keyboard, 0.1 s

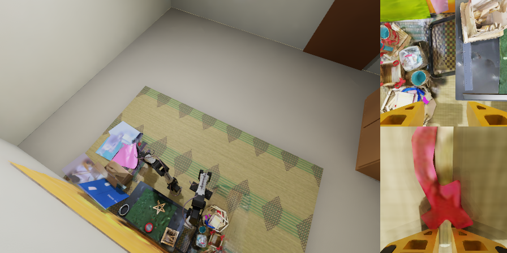R -179 1984 387, -2 100 1, -49 0 -87, 8. L 9 1505 51, -21 88 -43, -88 2 48, 32. Camera 1814, 0 87 49, 100 0 0

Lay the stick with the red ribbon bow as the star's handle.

R> d4 r25 s6 k1 l1 x8
